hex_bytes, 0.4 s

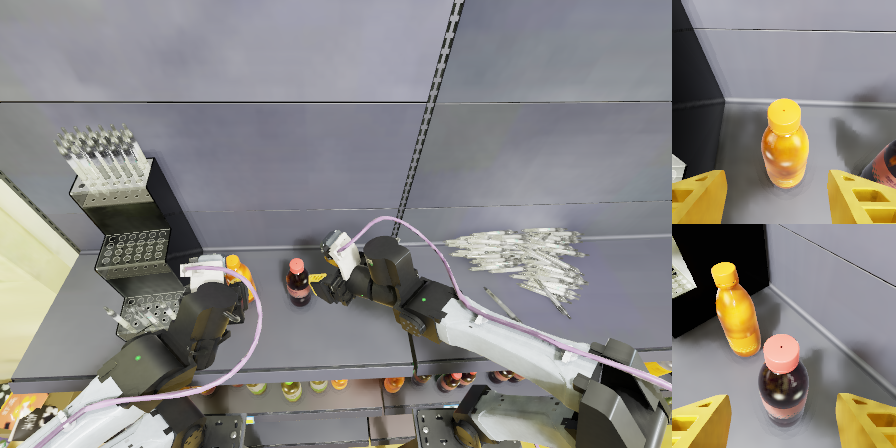R -13 593 351, -76 42 50, 55 1 83, 49. L -208 593 316, -9 46 88, 100 0 10, 50. Camera 805, 2 78 62, 100 -3 0

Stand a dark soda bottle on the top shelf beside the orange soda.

7F77F680180C7F98117748048057FF800800800772
